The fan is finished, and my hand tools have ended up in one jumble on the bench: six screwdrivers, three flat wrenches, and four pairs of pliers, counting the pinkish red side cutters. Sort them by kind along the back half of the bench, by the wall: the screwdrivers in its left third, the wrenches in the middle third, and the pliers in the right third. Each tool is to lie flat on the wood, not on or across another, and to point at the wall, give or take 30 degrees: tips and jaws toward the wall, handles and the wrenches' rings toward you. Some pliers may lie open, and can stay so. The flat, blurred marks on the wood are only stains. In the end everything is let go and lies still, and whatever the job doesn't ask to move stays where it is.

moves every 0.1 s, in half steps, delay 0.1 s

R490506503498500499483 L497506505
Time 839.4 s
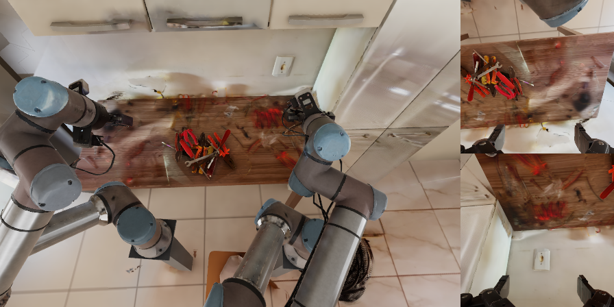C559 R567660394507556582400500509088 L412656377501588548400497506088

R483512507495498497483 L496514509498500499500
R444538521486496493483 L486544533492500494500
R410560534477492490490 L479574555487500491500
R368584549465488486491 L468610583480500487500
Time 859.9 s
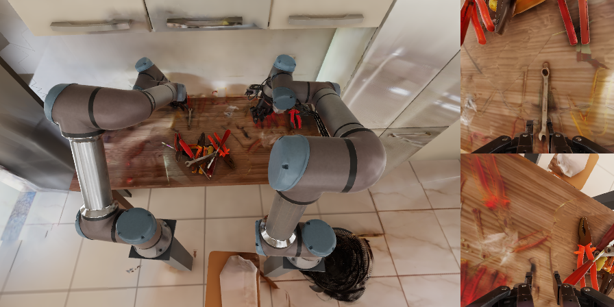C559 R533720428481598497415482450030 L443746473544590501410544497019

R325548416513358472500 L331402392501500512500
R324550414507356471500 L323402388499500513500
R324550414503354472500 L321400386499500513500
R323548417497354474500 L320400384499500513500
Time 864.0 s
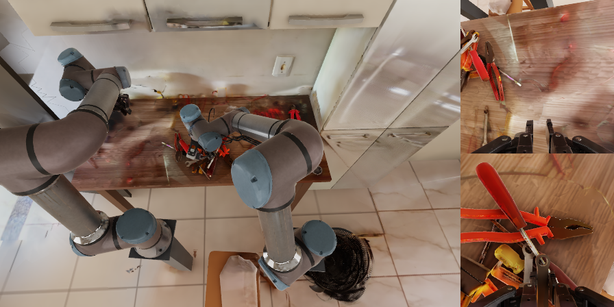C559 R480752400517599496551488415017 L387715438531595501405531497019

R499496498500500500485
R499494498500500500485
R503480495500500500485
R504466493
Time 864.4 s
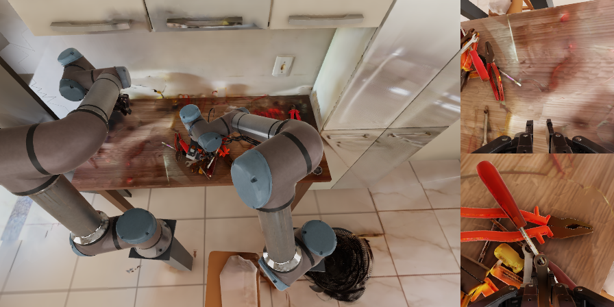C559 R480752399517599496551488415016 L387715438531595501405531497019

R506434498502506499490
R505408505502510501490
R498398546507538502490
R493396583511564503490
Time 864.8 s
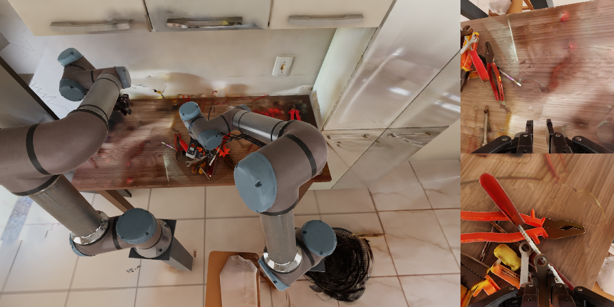C559 R481745399517599496548488413016 L387715438531595501405531497019

R485406624516594504490
R480414652520616505490
R477424672520630507490
R476428682520638507490
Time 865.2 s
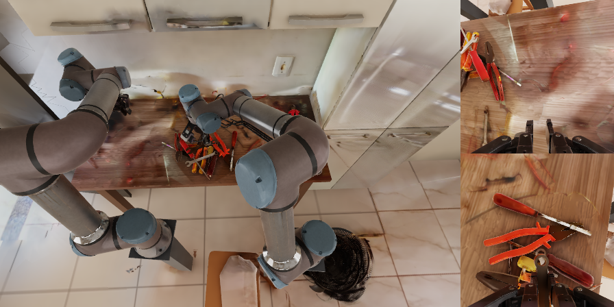C559 R479734414514599497511495401016 L387715438531595501405531497019

R478432684519638508490
R478436682517638508490
R483448647512612507490
R487460615510588506490
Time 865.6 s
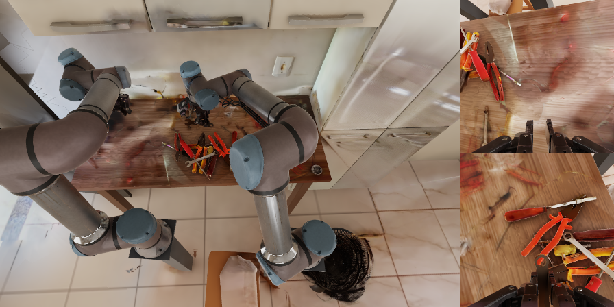C559 R476727433510600498462502408016 L387715438531595501405531497019

R493472574505556505490
R497482544503532503490
R500490525502516501490
R501494512500508500490
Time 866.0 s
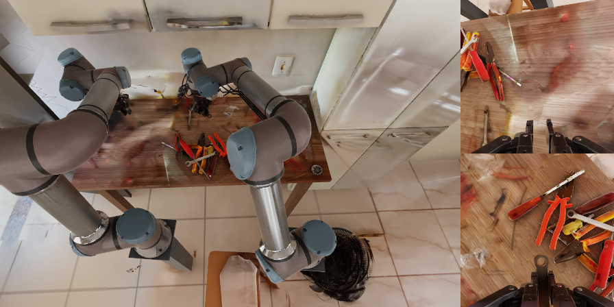C559 R475724444507600498437503422016 L387715438531595501405531497019

R502496508
R502496506
R501496504
hold
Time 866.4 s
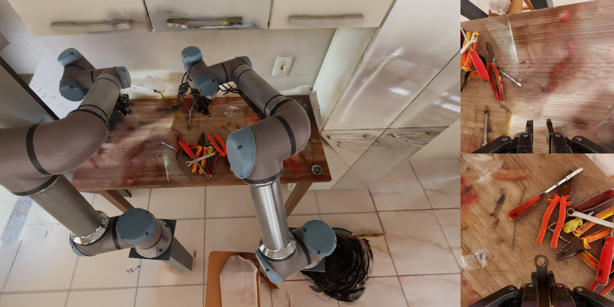C559 R475723445507600498435503424016 L387715438531595501405531497019

hold
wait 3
R497508505502506501490
R496516509502514501490
R488546532505546503490
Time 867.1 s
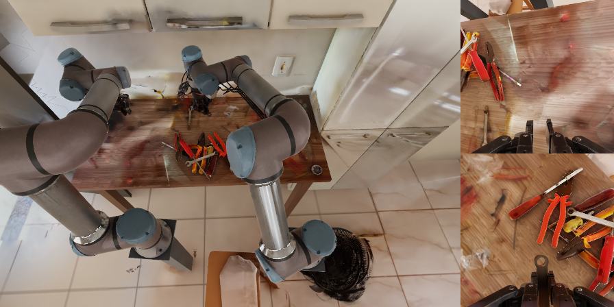C559 R475723445507600499434503425016 L387715438531595501405531497019

R481576553505574505490
R472608574506606509490
R464626592507628511490
R466640590504622509490
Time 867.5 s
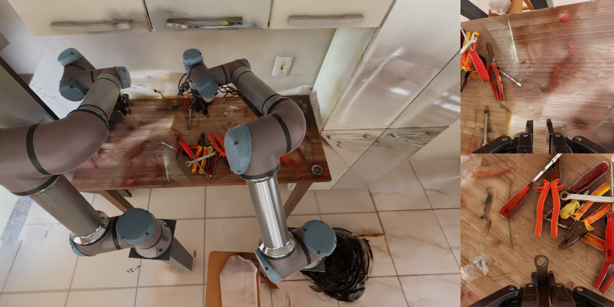C559 R472733452504600499413503450016 L387715438531595501405531497019

R470648580504610509490
R478644558502580506490
R485638537501552504490
R491614521501530502490
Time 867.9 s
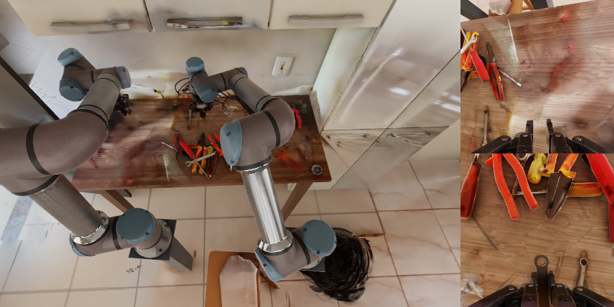C559 R469750461501600499400501490016 L387715438531595501405531497019

R494592510501514502490
R499564502500508500490
R500544500
R502526499500502500514
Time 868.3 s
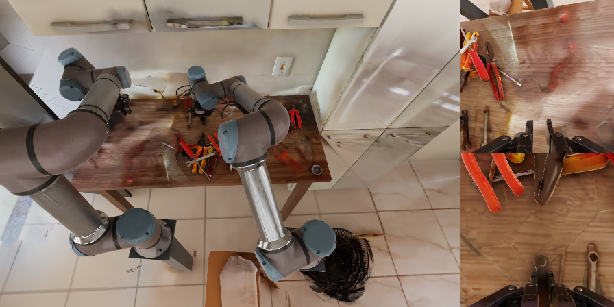C559 R468760462500600500400500497016 L387715438531595501405531497019

R501516498500500500514
R501510498500500500514
R501508498500500500514
R501506498500500500514
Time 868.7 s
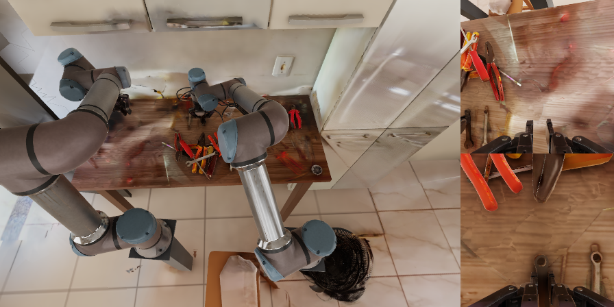C559 R468761462500600500400500497023 L387715438531595501405531497019

R499504498
hold
hold
hold
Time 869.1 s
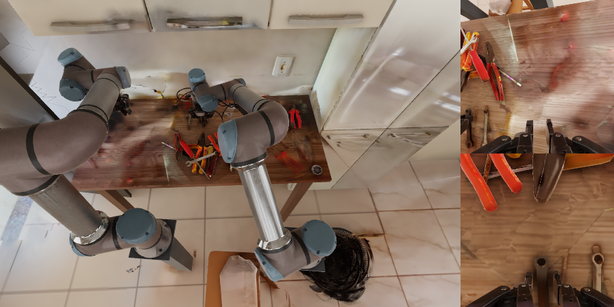C559 R468762462500600500400500497030 L387715438531595501405531497019

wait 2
R500492500 L510502499498494501522
R500486500 L520504499496486501522
R504456499 L565514497487458506522
R506426498 L606522495477430508522
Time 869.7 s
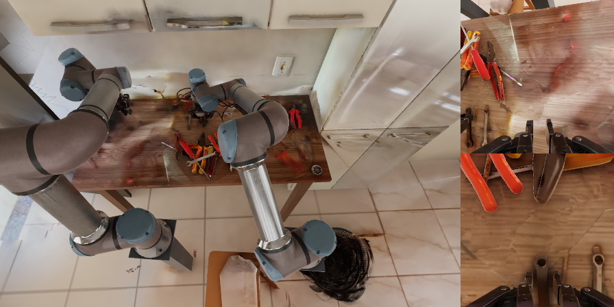C559 R468762462500600500400500497030 L388715438531595501405531494024

R537402490501500504500 L651534493470398510512
R568390482500500508500 L684540491462376514500
R615394465500500515500 L704546487460362515500
R651402452498500517500 L718548486461352517500
